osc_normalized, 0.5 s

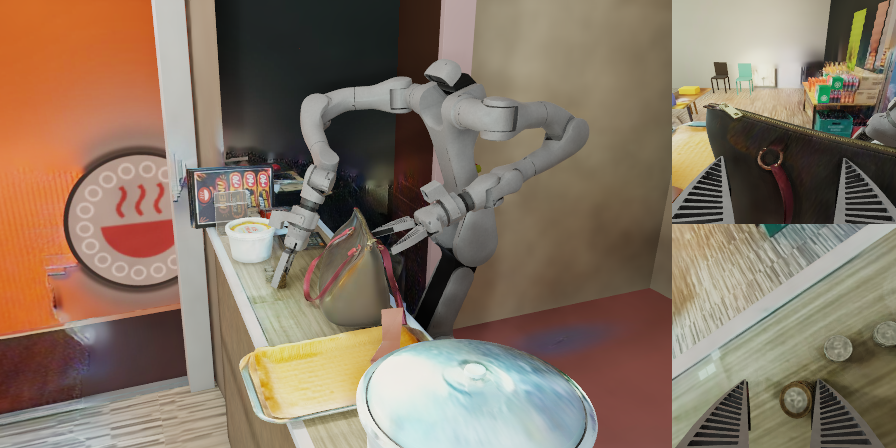R 544 16 28, 42 8 -90, -47 -83 -29, 70. L 305 260 217, 94 -1 -34, -2 -100 -1, 119. Camera 964 1690 840, -32 -88 -34, -94 34 0

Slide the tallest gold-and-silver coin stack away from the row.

[0.020, 0.041, 0.000, 0.000, 0.000, 0.000, -0.16, 0.000, 0.000, 0.000, 0.000, 0.000, 0.000, -0.99]
